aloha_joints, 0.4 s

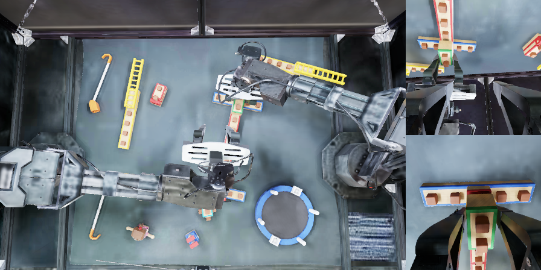R joints -31 16 10 0 63 72, 201 -112 57, 0 -2 -100, -21 -98 2, 31. L joints -5 29 -24 37 87 86, 90 -34 183, 61 -3 -79, 7 100 2, 49. Camera 0 -7 853, 11 1 -99, 0 -100 -1
[-0.089, 0.509, -0.414, 0.646, 1.523, 1.499, 0.79, -0.537, 0.279, 0.179, 0.006, 1.103, 1.253, 0.49]

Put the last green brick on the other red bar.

[-0.089, 0.509, -0.414, 0.646, 1.523, 1.499, 0.81, -0.541, 0.280, 0.175, -0.013, 1.112, 1.253, 0.00]
